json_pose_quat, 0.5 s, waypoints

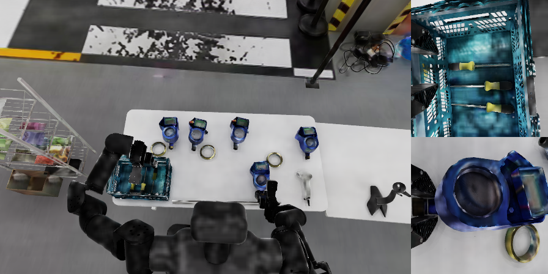R 301 -287 36, 50 -3 -87, -5 -100 0, 27. L 403 323 175, 7 -1 -100, 11 99 0, 43. Camera 18 45 1450, 40 -1 -92, 3 -100 2
{"right": {"position": [0.301, -0.287, 0.036], "rotation": [0.007, 0.966, -0.024, 0.259], "gripper": 0.027}, "left": {"position": [0.403, 0.323, 0.175], "rotation": [0.034, 0.053, 0.998, -0.001], "gripper": 0.043}}

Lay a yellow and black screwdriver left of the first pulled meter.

{"right": {"position": [0.280, -0.298, 0.087], "rotation": [-0.003, 0.964, 0.003, 0.267], "gripper": 0.043}, "left": {"position": [0.401, 0.316, 0.061], "rotation": [0.033, 0.039, 0.999, 0.000]}}
